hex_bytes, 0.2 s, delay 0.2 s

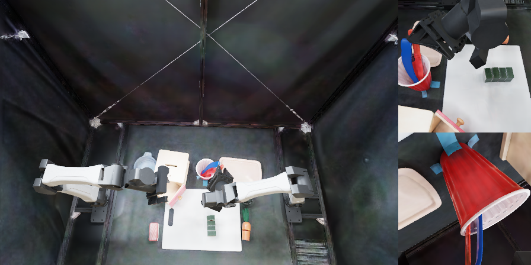R 113 1083 354, -15 66 73, -85 -46 25, 33. L -123 997 229, 74 67 -1, -1 -1 -100, 74. Camera 1246, 1 90 44, 100 -1 0

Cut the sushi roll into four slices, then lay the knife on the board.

80B7FF8018008008008D0800800800800800800000
